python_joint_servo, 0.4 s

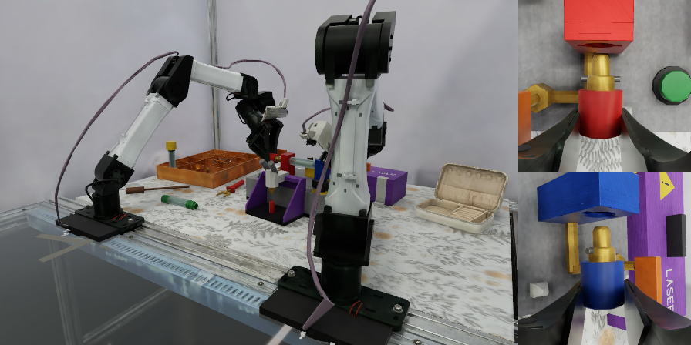R joints 11 86 39 13 -33 -74, 385 -165 119, 59 67 -45, 68 -11 72, 28. L joints -16 131 117 -69 48 78, 418 78 116, -11 -72 -68, -99 14 1, 28. Camera -482 -471 350, 81 53 -26, 55 -84 -1
right.servo_j([0.183, 1.500, 0.685, 0.225, -0.583, -1.283])
right.gripper.move(0.028)
left.servo_j([-0.282, 2.280, 2.046, -1.211, 0.846, 1.361])
left.gripper.move(0.028)

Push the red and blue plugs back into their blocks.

right.servo_j([0.186, 1.500, 0.687, 0.221, -0.581, -1.284])
right.gripper.move(0.000)
left.servo_j([-0.281, 2.264, 2.042, -1.210, 0.826, 1.359])
left.gripper.move(0.000)
